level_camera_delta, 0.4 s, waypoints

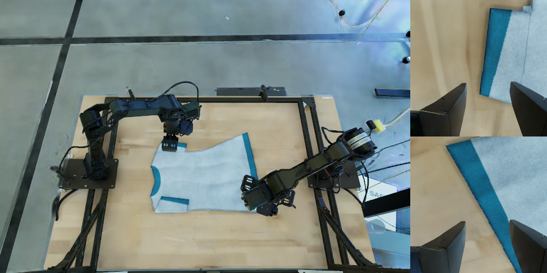R 233 972 210, 2 99 16, -95 -3 32, 38. L -136 981 444, -12 99 -1, -4 -2 -100, 38. Camera 1049, 1 91 41, 100 -1 0

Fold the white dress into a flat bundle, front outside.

R497501479497547491500 L500500500500500500501
